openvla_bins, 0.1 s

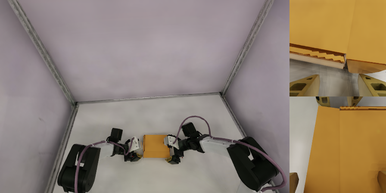R 121 304 846, -77 43 47, 0 -74 67, 90. L -30 322 876, 79 32 52, 17 71 -68, 41. Camera 884, -3 -68 -73

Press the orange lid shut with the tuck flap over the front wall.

128 128 128 128 128 128 247 129 128 128 128 128 128 110
